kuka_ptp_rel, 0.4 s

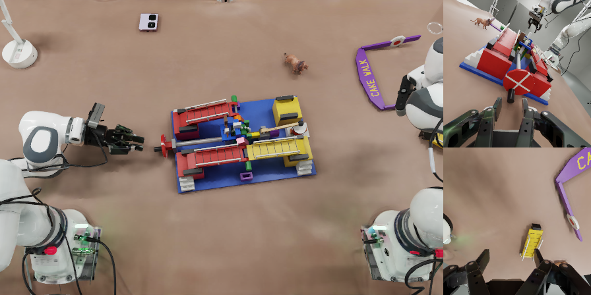R joints -10 -28 10 -164 -23 125 -53, 298 -612 175, -15 -40 -91, 93 -37 1, 78. L joints 96 81 -51 -161 39 155 62, 282 302 61, -8 -93 -35, -85 -12 52, 38. Camera -94 15 1027, 35 1 -94, 1 -100 -1

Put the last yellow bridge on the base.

R: PTP_REL {A1 -5.40, A2 5.12, A3 -2.60, A4 1.73, A5 -5.60, A6 3.53, A7 0.64}
L: GRIP(37.6)
